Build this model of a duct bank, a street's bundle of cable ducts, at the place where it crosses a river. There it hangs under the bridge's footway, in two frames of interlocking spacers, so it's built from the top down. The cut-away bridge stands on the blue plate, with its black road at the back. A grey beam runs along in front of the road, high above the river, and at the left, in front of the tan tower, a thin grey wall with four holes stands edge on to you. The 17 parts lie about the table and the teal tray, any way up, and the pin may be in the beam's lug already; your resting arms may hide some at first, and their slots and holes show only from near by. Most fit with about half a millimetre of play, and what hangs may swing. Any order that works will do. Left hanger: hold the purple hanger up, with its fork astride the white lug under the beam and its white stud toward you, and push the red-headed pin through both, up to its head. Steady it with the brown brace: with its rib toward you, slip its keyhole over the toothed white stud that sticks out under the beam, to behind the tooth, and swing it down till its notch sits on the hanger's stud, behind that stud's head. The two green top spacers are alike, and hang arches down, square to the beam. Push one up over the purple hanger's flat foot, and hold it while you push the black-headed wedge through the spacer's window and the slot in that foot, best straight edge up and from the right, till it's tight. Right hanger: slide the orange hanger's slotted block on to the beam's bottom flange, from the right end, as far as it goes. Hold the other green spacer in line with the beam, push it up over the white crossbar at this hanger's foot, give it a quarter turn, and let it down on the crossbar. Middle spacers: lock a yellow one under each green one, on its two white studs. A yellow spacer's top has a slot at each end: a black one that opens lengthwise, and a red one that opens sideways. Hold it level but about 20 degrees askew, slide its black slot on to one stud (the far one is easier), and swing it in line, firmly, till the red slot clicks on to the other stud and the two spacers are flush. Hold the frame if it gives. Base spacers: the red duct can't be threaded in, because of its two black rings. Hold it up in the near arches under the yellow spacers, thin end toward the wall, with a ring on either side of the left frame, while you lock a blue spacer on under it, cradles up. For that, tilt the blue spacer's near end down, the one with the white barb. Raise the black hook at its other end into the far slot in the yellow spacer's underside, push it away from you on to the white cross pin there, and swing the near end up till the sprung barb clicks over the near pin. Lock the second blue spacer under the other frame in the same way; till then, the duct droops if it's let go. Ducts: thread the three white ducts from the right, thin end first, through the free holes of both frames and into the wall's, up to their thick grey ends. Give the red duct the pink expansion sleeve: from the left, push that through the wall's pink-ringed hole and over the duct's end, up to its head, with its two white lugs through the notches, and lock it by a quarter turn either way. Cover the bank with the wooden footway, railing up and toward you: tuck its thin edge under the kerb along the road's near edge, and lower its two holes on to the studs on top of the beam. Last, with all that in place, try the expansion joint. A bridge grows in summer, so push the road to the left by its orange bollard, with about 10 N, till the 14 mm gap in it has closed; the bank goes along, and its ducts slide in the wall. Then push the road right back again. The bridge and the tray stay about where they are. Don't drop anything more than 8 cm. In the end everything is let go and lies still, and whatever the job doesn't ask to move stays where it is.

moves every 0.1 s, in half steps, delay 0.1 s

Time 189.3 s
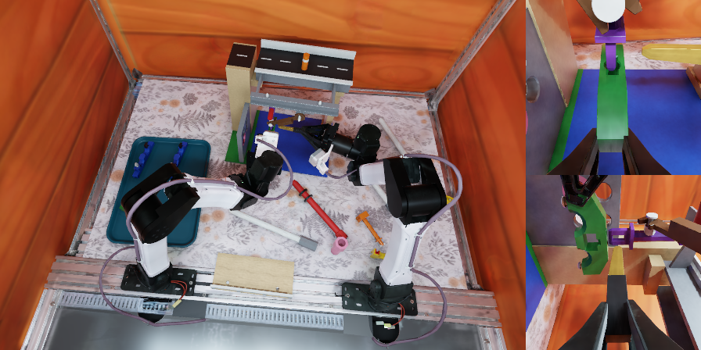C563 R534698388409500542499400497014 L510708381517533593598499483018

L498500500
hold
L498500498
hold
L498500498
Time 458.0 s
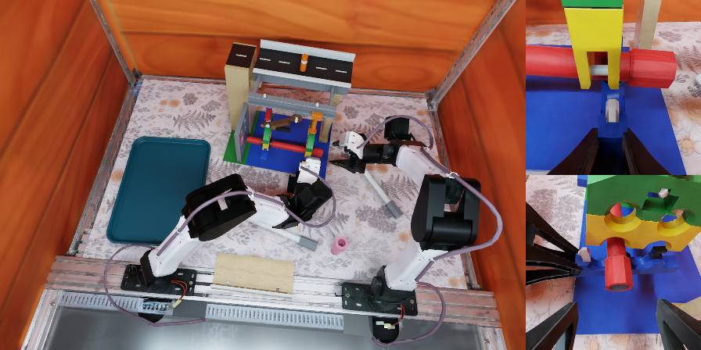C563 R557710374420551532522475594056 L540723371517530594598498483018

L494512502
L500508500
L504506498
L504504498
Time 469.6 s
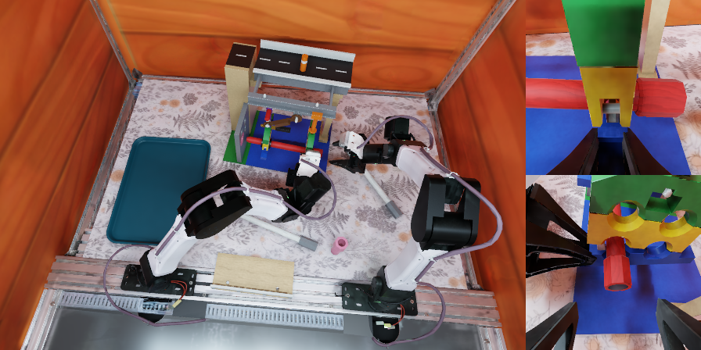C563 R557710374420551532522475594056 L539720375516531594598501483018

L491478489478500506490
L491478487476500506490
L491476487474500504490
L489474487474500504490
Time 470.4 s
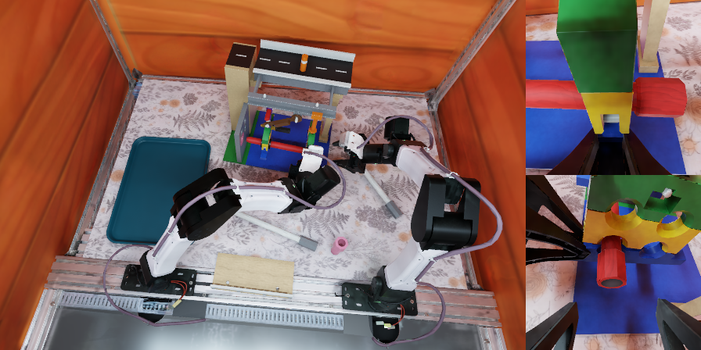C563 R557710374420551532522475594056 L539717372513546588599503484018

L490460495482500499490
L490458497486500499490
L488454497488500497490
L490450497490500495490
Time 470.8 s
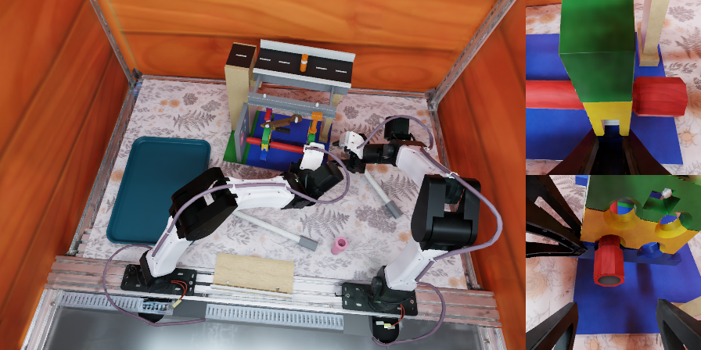C563 R557710374420551532522475594056 L539716371512552585599504483018

L490452499492500495490
L490452503493500493490
L492454505495500492490
L492454505495498492490
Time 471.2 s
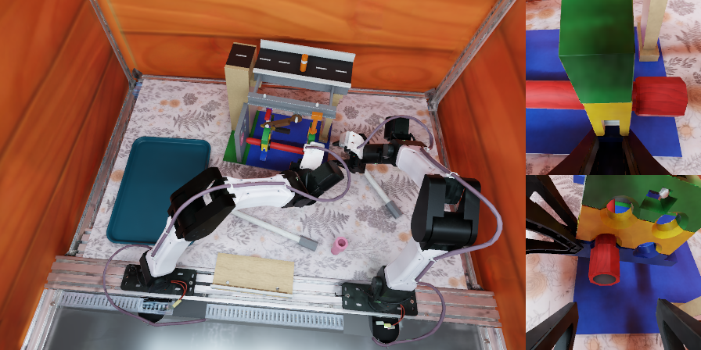C563 R557710374420551532522475594056 L539715370512554583598505483018

L493454507497498492490
L493454507497498492490
L493470507502498494490
L493484509506498498490
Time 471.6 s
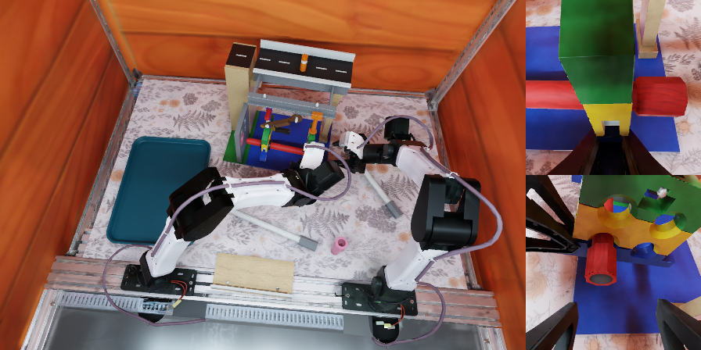C563 R557710374420551532522475594056 L538715370512556582598505482018

L495486508508498497490
L495492510512496495490
L495500510516496495490
L497504512519498492490
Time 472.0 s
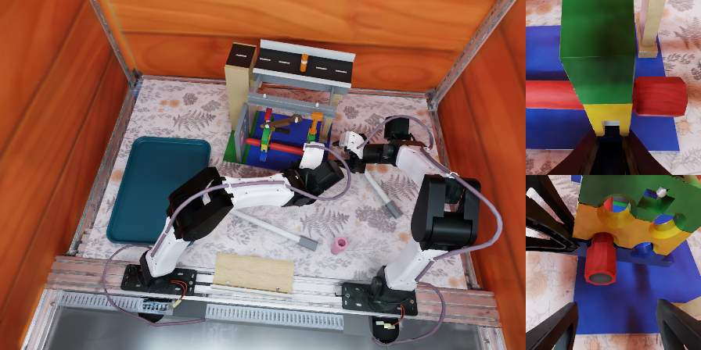C563 R557710374420551532522475594056 L539715370513556582598504482018

L497508510522498494490
L495506508520496498490
L495508506518496501490
L494512504520496500490
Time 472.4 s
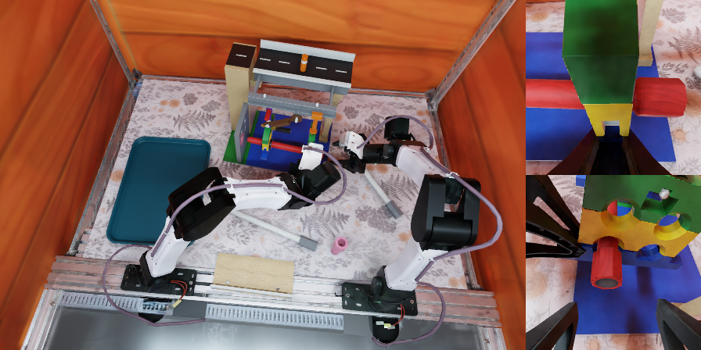C563 R557710374420551532522475594056 L540716371517551585598500481018

L492514505518496501490
L494516504518496501490
L498516504518494501490
L498516504516494501490
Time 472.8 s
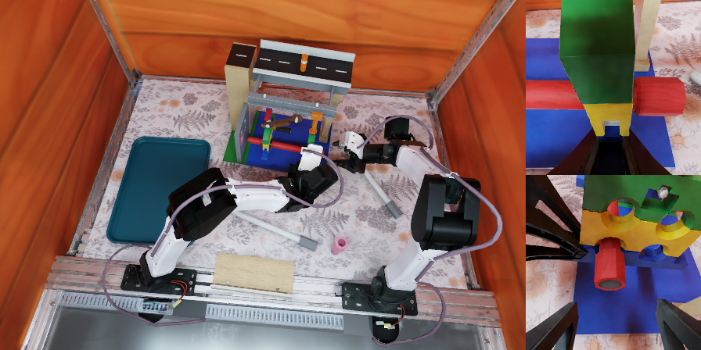C563 R557710374420551532522475594056 L540716372519546587598498480018

L496520500512494503490
L494518498510494505490
L494518496508494505490
L494518496508494505490
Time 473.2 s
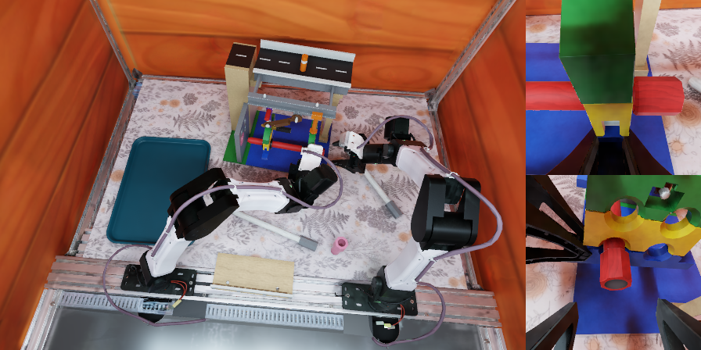C563 R557710374420551532522475594056 L541716373519544588598498480018

L494518496508496505490
L492518497506496505490
L492514497504496504490
L498508496
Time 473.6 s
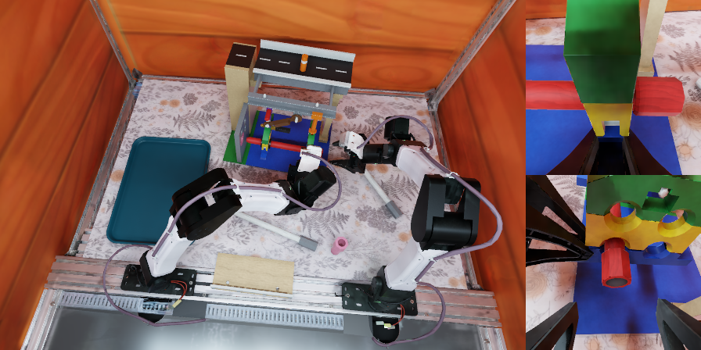C563 R557710374420551532522475594056 L540717373517541590598499482018

L498506494
L498506496
L498506496
L498506496
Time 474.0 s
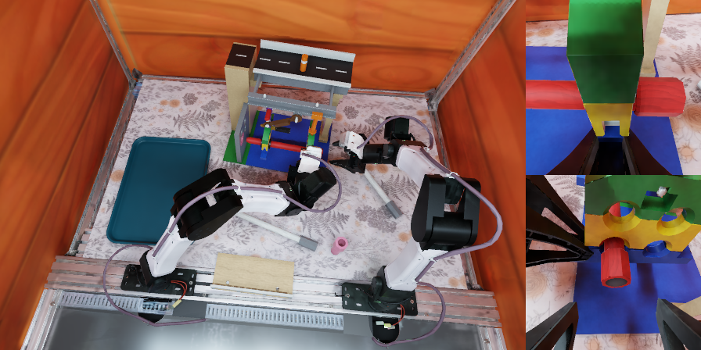C563 R557710374420551532522475594056 L539717373516540590598500483018

L498506496
L498506496
L498506496
L498506498
L500506498
L500506498
L500506498
L500506498
L500506498
L500506498
L500504498
L500506498
L502490500494502500490
L504476502490504497490
L502472502484504499490
L502468500480504500490
L502464498478504500490
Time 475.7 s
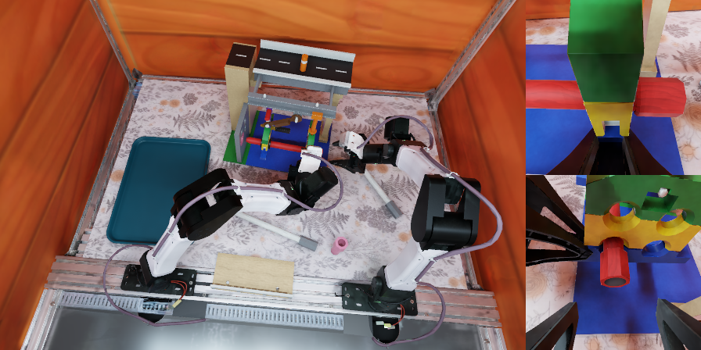C563 R557710374420551532522475594056 L539717373514542590599501484018

L502460496478506498490
L502458496480506496490
L502454498484506495490
L504450502485504493490
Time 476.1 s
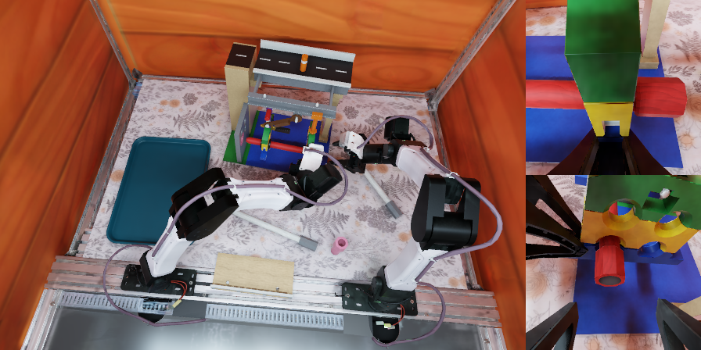C563 R557710374420551532522475594056 L539716372513550586599503484018

L504446504487504491490
L504442506489504491490
L504438506491504489490
L505438508493504489490
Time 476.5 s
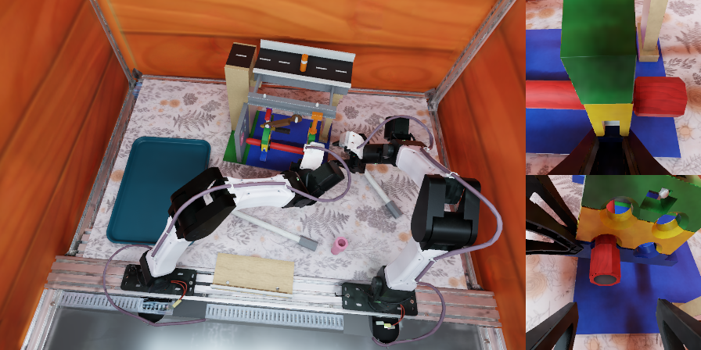C563 R557710374420551532522475594056 L539715370512554583598505483018

L507436509495504486490
L509436511497504484490
L509438513497504484490
L509438513499504484490
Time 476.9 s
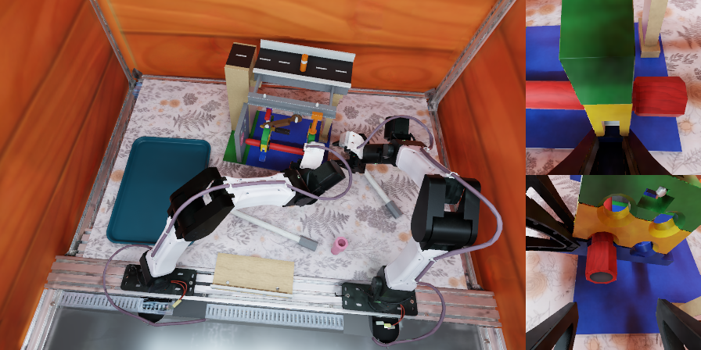C563 R557710374420551532522475594056 L538715370511557582598506483018

L509438515499504484490
L509438515499504484490
L509440515501502484490
L511460515509502487490
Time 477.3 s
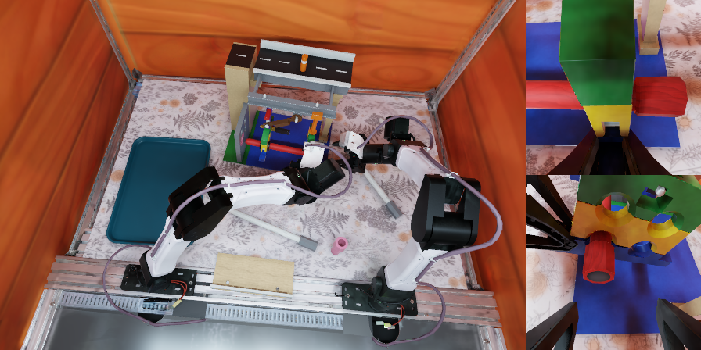C563 R557710374420551532522475594056 L538715369512559580598505482018

L511476515515500489490
L509480515517498491490
L509486517523498490490
L509492517525498490490
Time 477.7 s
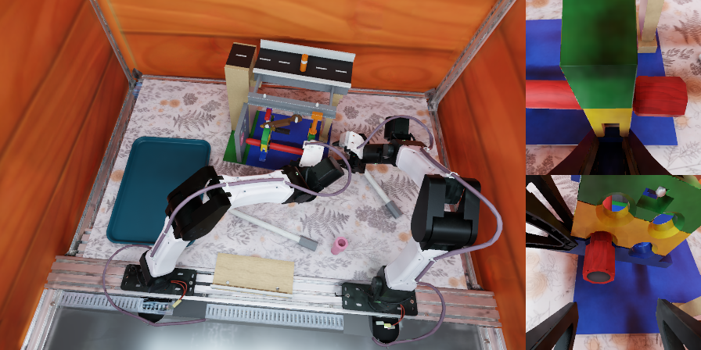C563 R557710374420551532522475594056 L538715369513560579598503481018

L507498515529498490490
L505502514529496492490
L501502510526496494490
L499506508524494496490
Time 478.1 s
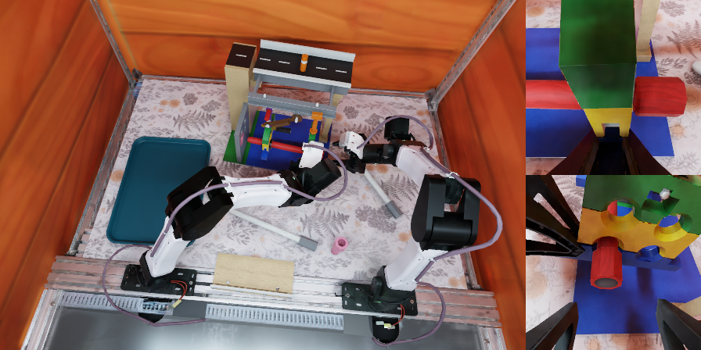C563 R557710374420551532522475594056 L540715371517554582598500479018

L496510506524494498490
L496514504524492500490
L496520504522492500490
L494524502522492500490
